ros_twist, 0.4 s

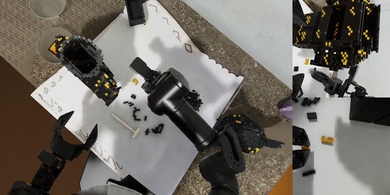R 471 60 39, 11 30 -95, 94 -35 -1, 5. L 262 218 211, 94 -17 -28, -17 -98 2, 92. Camera 292 0 1112, 11 4 -99, 31 -95 0

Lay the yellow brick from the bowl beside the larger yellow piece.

right_twist: {linear: {x: 0.001, y: 0.018, z: -0.031}, angular: {x: 0.00, y: 0.01, z: 0.03}}
right_gripper: {position: 0.000}
left_twist: {linear: {x: 0.000, y: 0.000, z: 0.000}, angular: {x: 0.00, y: 0.00, z: 0.00}}
left_gripper: {position: 0.092}
